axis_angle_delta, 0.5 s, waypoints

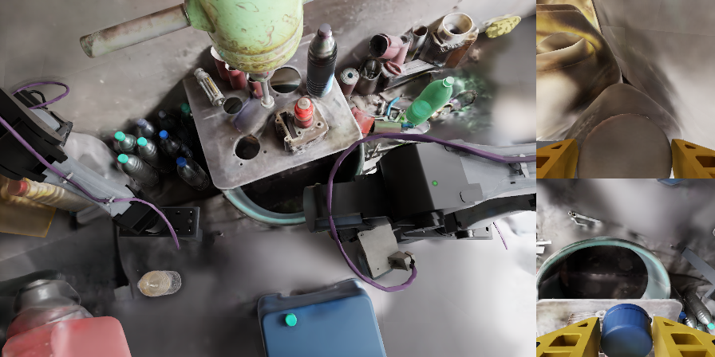R -34 -89 250, 1 17 -99, -46 88 14, 29. L 236 708 25, 14 66 -74, 98 -21 -1, 55. Camera -126 -9 812, 29 10 -95, 2 -100 -9

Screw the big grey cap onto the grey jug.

right position: 0.0 0.0 0.0; rotation: -0.41 0.12 0.90 0.1; gripper: 1.8
left position: 0.2 0.1 -0.4; rotation: 0.01 -0.01 -1.00 16.1; gripper: 4.5
